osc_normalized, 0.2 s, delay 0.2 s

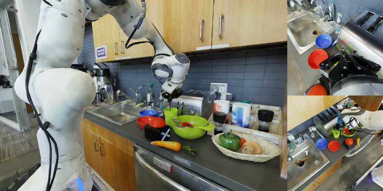R 653 36 173, 48 49 -73, 70 -71 -2, 13. Camera -118 -438 382, 73 66 -19, 67 -74 -4

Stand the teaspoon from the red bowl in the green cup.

[-0.001, -0.001, -0.061, 0.002, -0.005, 0.004, 1.00]
